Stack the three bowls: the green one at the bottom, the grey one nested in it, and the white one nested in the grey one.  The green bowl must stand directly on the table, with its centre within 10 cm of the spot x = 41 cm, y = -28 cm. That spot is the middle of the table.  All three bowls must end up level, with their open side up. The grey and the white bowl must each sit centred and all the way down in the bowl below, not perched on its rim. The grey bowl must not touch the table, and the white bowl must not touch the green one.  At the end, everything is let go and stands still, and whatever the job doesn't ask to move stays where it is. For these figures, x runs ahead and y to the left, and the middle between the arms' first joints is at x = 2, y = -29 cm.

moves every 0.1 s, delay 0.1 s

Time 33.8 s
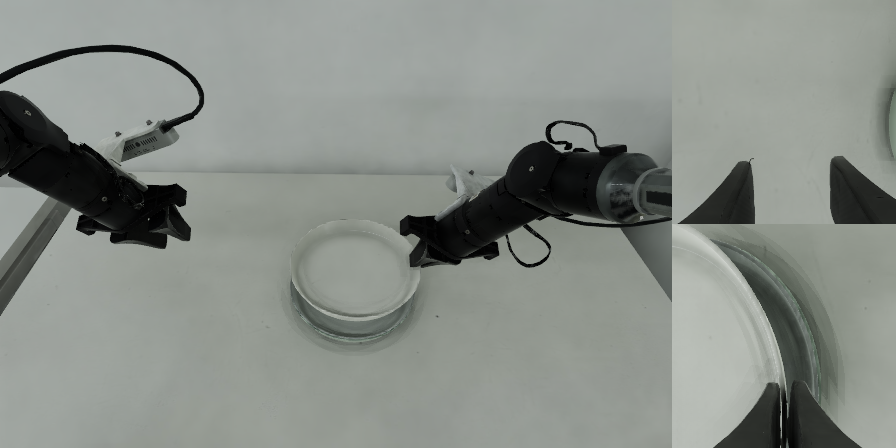C544 R530617350459588526591541506002 L448602349536589529593463498030

R500502501
hold
hold
hold
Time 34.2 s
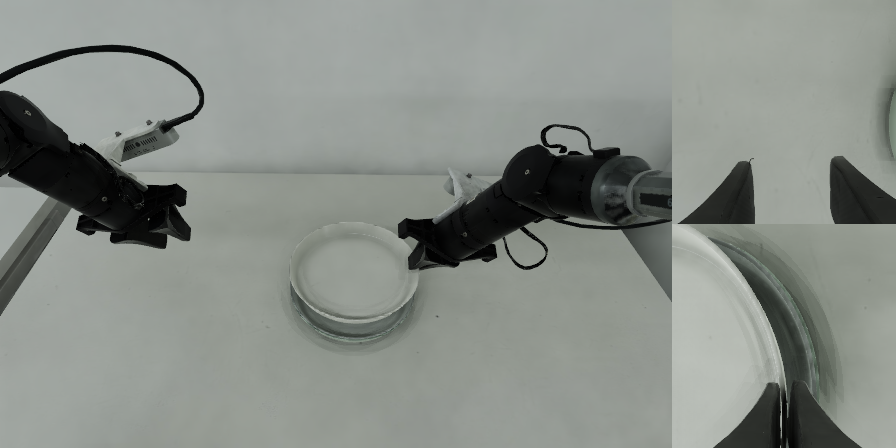C544 R530618350459588525591540506002 L448602349536589529593463498030

hold
R501504500501500498500
R501508501
R501511501501500497500
R501511499
R501510498499500497500
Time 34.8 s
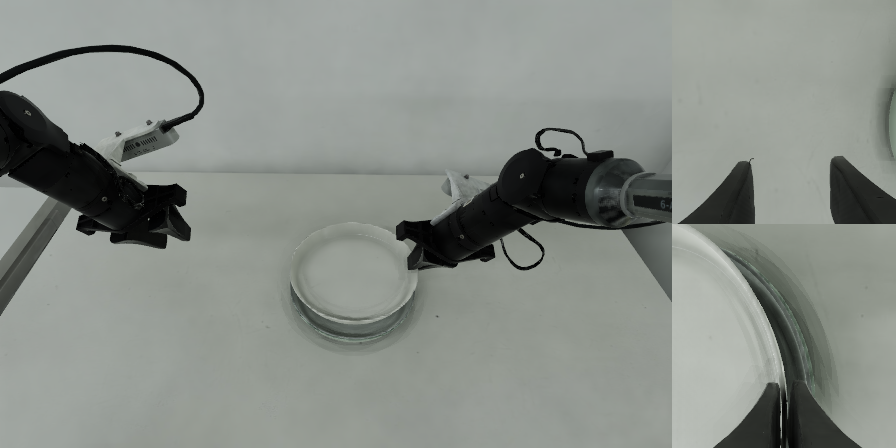C544 R529619351461588527592538507002 L448602349536589529593463498030

R501510498
R502510498
R501508499
R501508498
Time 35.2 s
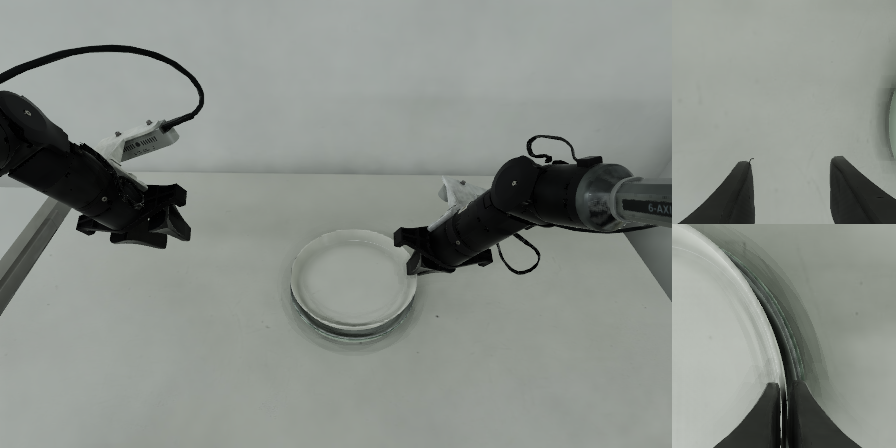C544 R530622351463589526593537507002 L448602349536589529593463498030

R501506498
R501504498
R500502498
R500502498
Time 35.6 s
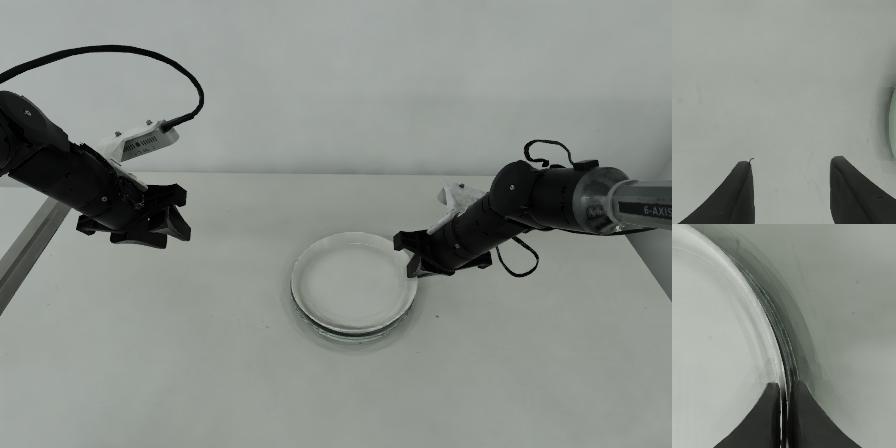C544 R530623351463589526593536507002 L448602349536589529593463498030

R500502498500501500520
R500501499500501500520
R500501499500500500512
hold
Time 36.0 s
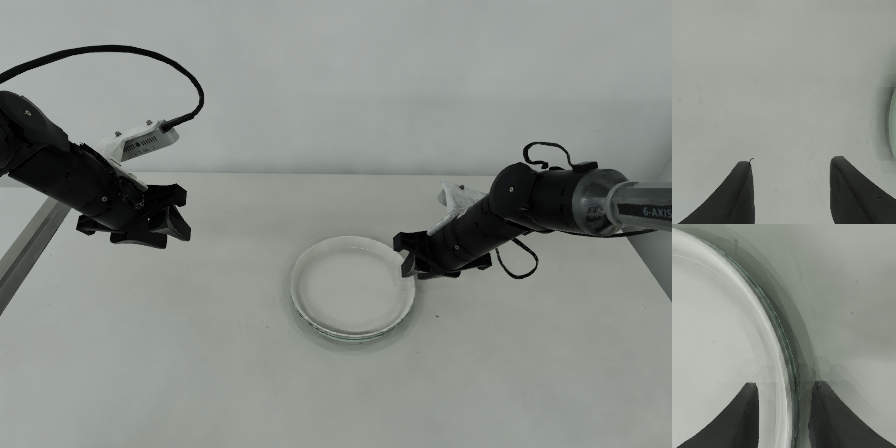C544 R530624351463589527593536507020 L448602349536589529593463498030

hold
hold
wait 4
R505490500
R509480501
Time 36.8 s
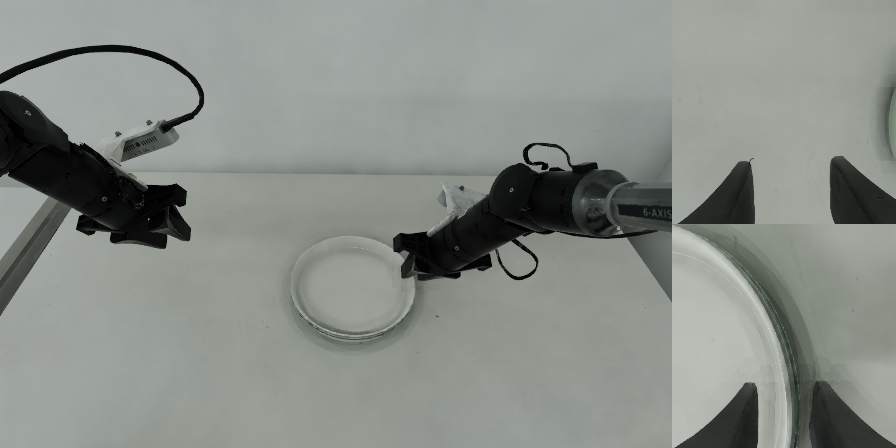C544 R530624350463589526593536507020 L448602349536589529593463498030

R518468501500500500511
R525458504500501500511
R533452505500501500524
R538450505500501500519
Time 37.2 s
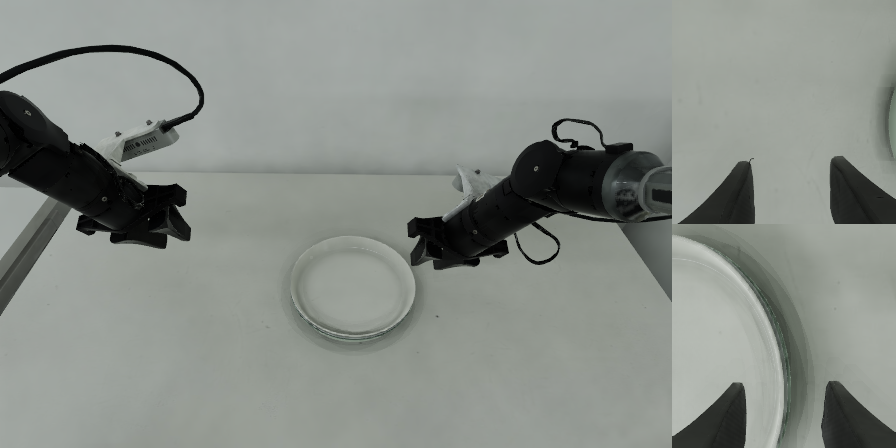C544 R536613351463589526593537507040 L448602349536589529593463498030

R528465502500500499509
R516481500
R505493499
R502497500
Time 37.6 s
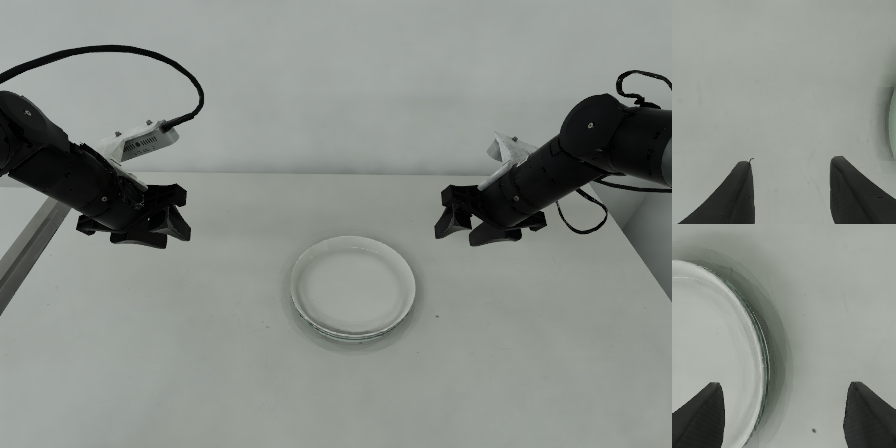C544 R542605351463589526593536506049 L448602349536589529593463498030

R502497501
R502497501
R502498501
R502499501
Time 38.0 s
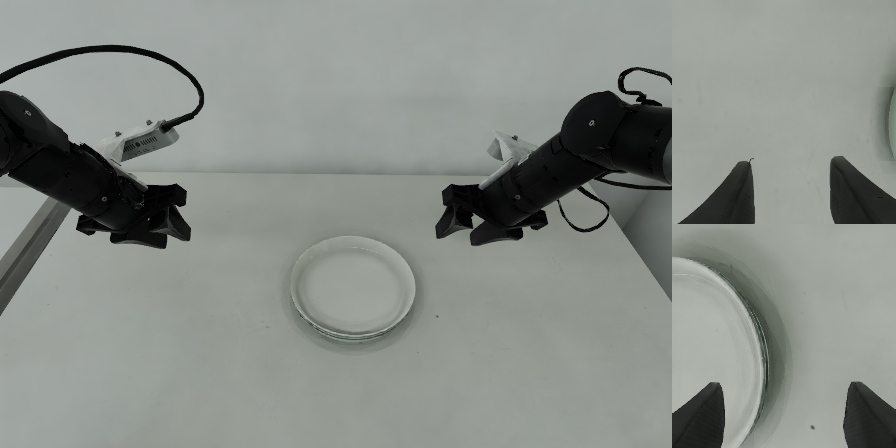C544 R542604352464589526593536507049 L448602349536589529593463498030

hold
hold
hold
hold
